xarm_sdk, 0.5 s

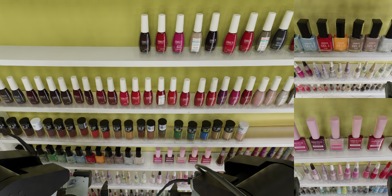R 365 -137 -73, 94 0 -34, 0 -100 0, 97. L 357 170 -69, 93 0 -37, 0 -100 0, 97. Camera 66 -16 503, 77 3 -63, 2 -100 -1
right.set_servo_cartesian([364.6, -136.9, -73.1, -179.3, -70.2, -0.7])
right.set_gripper_position(839)
left.set_servo_cartesian([356.7, 169.8, -69.5, 179.8, -68.0, 0.2])
left.set_gripper_position(840)

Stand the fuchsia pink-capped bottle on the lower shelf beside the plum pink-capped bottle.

right.set_servo_cartesian([364.7, -139.0, -72.0, -180.8, -70.2, 1.3])
right.set_gripper_position(850)
left.set_servo_cartesian([356.6, 169.8, -69.5, 179.9, -68.0, 0.2])
left.set_gripper_position(847)
